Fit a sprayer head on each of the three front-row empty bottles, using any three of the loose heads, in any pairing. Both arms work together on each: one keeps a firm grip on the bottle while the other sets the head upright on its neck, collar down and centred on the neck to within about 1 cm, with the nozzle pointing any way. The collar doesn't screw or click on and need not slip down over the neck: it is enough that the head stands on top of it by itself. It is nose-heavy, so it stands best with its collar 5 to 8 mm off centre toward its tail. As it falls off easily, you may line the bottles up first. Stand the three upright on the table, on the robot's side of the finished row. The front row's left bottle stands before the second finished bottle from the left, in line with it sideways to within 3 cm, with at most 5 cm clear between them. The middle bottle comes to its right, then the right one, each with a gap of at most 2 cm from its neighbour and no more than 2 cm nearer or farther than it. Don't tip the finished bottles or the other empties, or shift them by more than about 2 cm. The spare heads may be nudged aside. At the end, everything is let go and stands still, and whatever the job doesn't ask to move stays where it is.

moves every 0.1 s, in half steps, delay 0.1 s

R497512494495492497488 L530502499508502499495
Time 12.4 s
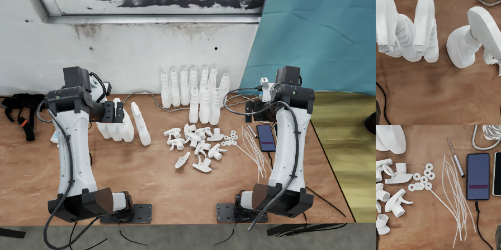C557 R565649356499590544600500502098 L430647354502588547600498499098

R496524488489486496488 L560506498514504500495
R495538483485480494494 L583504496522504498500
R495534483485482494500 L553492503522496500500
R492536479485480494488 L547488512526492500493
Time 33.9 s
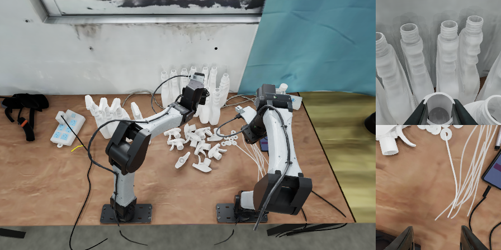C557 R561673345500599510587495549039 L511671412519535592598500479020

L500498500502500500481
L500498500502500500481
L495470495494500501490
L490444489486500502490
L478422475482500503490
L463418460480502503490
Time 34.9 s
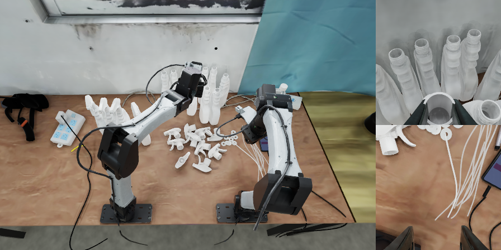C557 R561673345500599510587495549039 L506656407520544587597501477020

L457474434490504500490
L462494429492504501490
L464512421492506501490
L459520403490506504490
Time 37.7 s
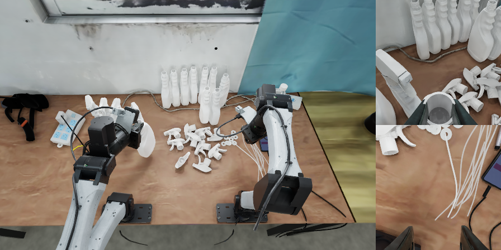C557 R561673345500599510587495549039 L455653349532545583593501464020

L471534470494522499490
R483518505493496497500 L483532472495528497490
R465536508489490494500 L480530477497528494490
R449554511482488491500 L452528482497520494490
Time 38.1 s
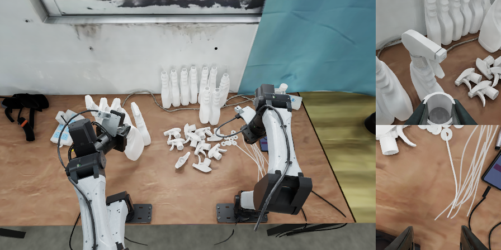C557 R561673345500599510587495550039 L444656348531547582593502464020

R467544508487494492500 L479516483499520496490
R470542513488498492500 L486504486506524497490
R465544518488496490500 L478498488508522497490
R456554517486492488500 L456496491508516497490
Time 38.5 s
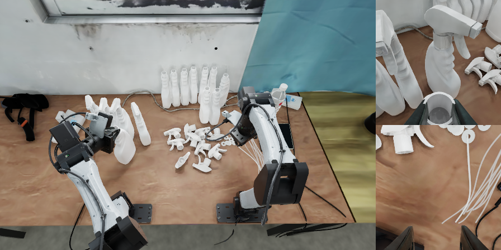C557 R552680346503600500581497558039 L432661348533550580593500463020

R450564518482492489500 L453500500505516495490
R450564518484492487500 L456500501505516495490
R454556516486494488500 L466496502505514495490
R460558515488496490500 L474496500508514497490
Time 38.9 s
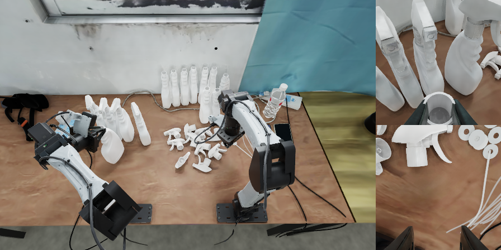C557 R543690348509599490576500565039 L418663350534551579592499461020

R472554513492498491500 L484502501507512495490
R477552510495500493500 L488508500507510493490
R485542507495500495500 L498504498507508491490
R490538504 L510502498507506491490
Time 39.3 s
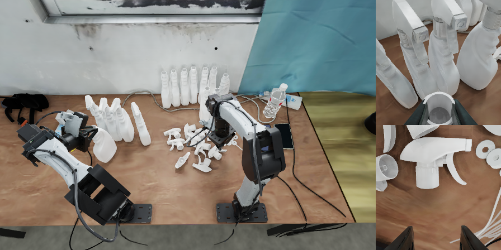C557 R537698350513598485574500568039 L410665351535551579591501459020

R496534503 L518500497505506491490
R498532498 L522502496504506489490
R498530498 L520506497504504489490
R498528500 L520510497504504487490
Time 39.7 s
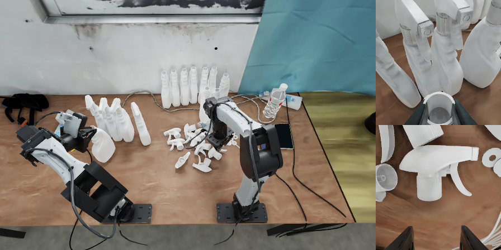C557 R536703350514598484574500568039 L409666352535551578590503458020

R498528500 L522512496504504487490
R498528498 L521514494504504485490
R500526498 L521514494502502486490
R500520498 L521510494502502486490
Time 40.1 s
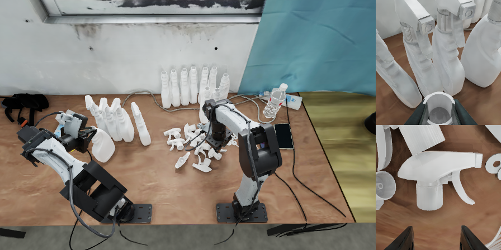C557 R536706350514598485574500568039 L409668352535551579590504457020

R500514498 L523506494502502488490
R502510498 L523504494502502486490
R501508496 L525504494502502486490
R501508496 L525502494502502486490
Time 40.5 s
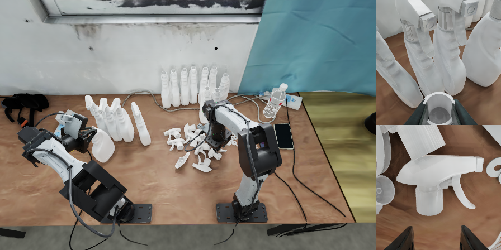C557 R535707351514598485574500568039 L408668352535551579590504457020

R503508495 L525502494502502486490
R503508495 L525502494502502486490
R503508495 L525502492502502486490
R501508494 L527502491501502484490
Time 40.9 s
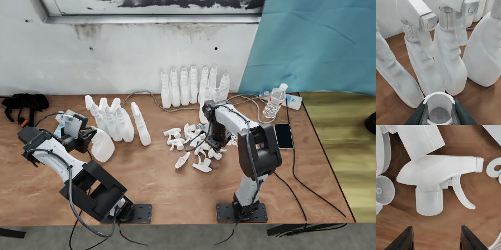C557 R535707351514598485574500568039 L408668352535550579590505457020

R503508493 L527502491501502484490
R503508495 L527502491501502484490
R501506496 L527502491501502484490
R502506498 L527502491501502484490
R502506498 L527502491501502484490
R502506498 L527502491501502484490
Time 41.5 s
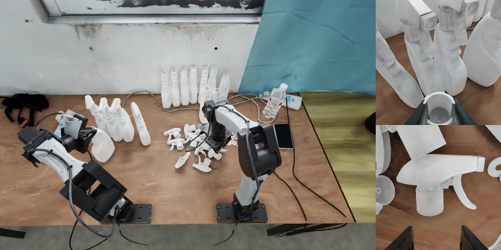C557 R536707350514598485574500567039 L408669352535550579590505457020

R502506498 L523500492500502486490
R502504498 L517496495501502492490
R502504498 L512494496
R502502498 L508496497
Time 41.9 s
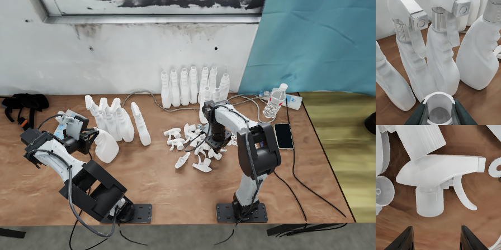C557 R536707350514598484574500567039 L410669352538548579590500456020

L508496497
L508496497
L506496497
L506498497
L506496497
L506496497
L506496497
L506496497
R493514497502498500500 L504500497
R488530498 L502504500
R484540499504498501500 L500508500
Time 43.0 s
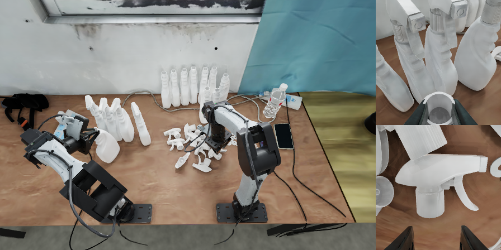C557 R536708350515598484574500567039 L411669351539548579590499456020

R485540505507500503500 L498512500
R487528508509500505500 L498510500
R489524510507502505500 L494510503
R492522512507502505500 L494510503
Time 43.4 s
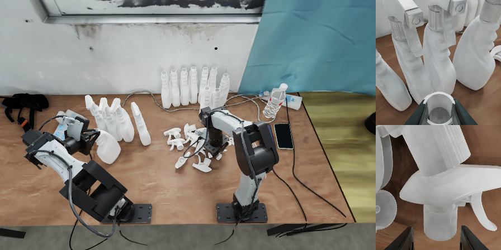C557 R534715348515598484573499568039 L411670351539548578590498456020

R493522509505500503500 L492510503
R495516507 L494510503
R495514507 L495510505
R497514505 L495512505
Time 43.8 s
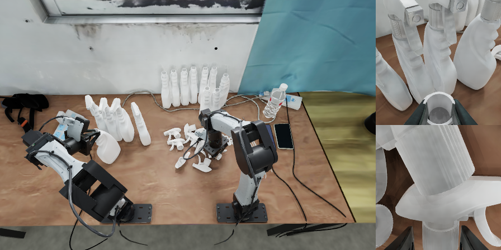C557 R534718348515598486573499568039 L411671351539548579590498456020

R498516502 L495510505
R498518502 L494510503
R497512505 L496510503
R497506507 L496510503
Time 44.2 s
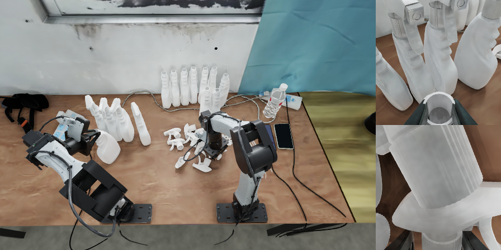C557 R534720348515598486573499568039 L411671351539548579590499456020

R497502507 L494508503
R497500505 L495506505
R499500504 L495506505
L495506505
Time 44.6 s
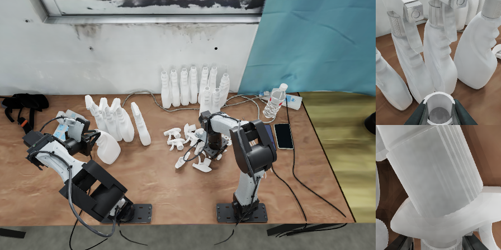C557 R534721348515598486573499568039 L411672351539548579590499456020

L494506503
L496506503
L496506503
L496506503
L496506503
L496506503
L496506503
L496506503
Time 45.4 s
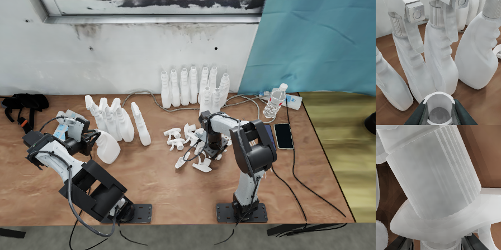C557 R534721349514598487573498568039 L411672351539547579590499456020

L498506502
L498506500
L498506500
L498506500
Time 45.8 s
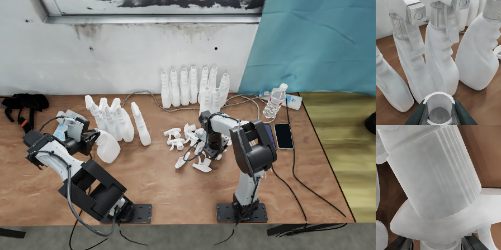C557 R534721349514598487573498568039 L411671352539547579590499456020

L498506500
L498506498
L500506498
L500506498
L500506498
L500506498
L500506498
R498500500500500500460 L500506498
R498500500500500500460 L500506498
R500500500500502500470 L500506498
R500500500500502500470 L500506498
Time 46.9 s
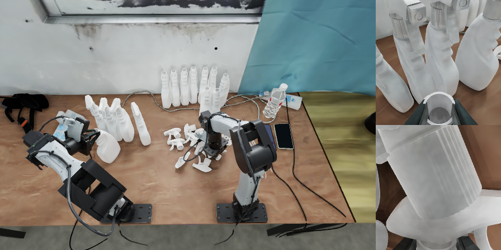C557 R534721349514598487573499569030 L411671352539546579590499456020

R500500500500502500470 L500506498
R498470500 L498504498498500500514
R500440500 L498502498498500500505
R498424500
R490406500505500505490 L500494500498498500510
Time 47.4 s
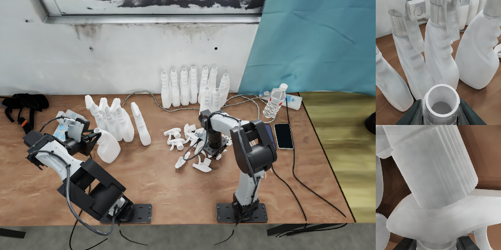C557 R533718349515598486573499569030 L411673352540547579590499456027

R485400492506498509490 L500490500500498500514
R482406487504498510490 L500488500500498500507
R463414484507496517490 L493494485500498500505
R446422483512494522490 L487500472
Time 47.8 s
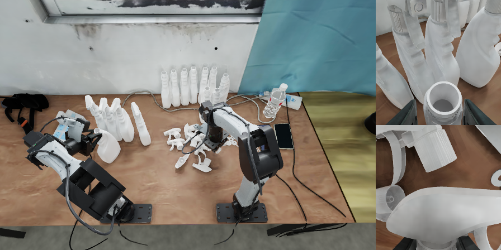C557 R531705351510599491572499569030 L410673351539548578590499456039

R442430483512494524490 L486504464
R435428489517494530490 L487514460500500498505
R428428496519494531490 L491522457500502500505
R435436497517496530490 L493520461
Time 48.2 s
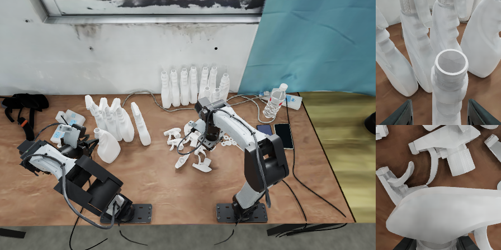C557 R523696348500600498568502573030 L406676346536549579591500458046

R429432500520496533490 L498538466498502500500
R425430502522498537490 L499552470496500501500
R429432502522498535490 L500554474494500501500
R422426507524496536490 L495556481495498505505
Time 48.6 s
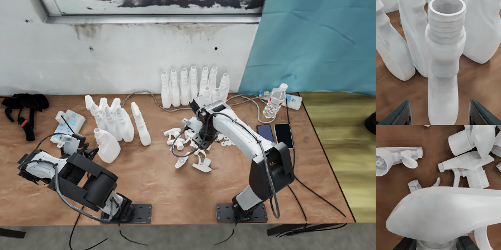C557 R515690347489599503565505576030 L405683341536550579591499459047

R416424510527496538490 L490558488497498507505
R421430511524496536490 L490552491499498506500
R415428510525496540490 L488554498
R411426511527496542490 L488554504501498506500
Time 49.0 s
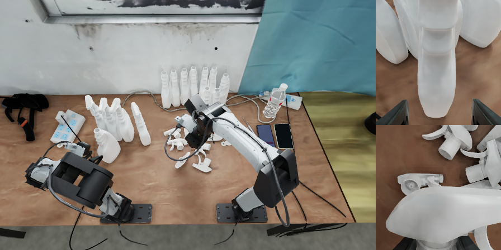C557 R505682345475596511560507580030 L405694338536553577591497460052

R413430513527498540490 L489548506501498506500
R407430512527498542490 L489548508
R403434512528498544490 L488550510
R407438512525496542490 L489548510
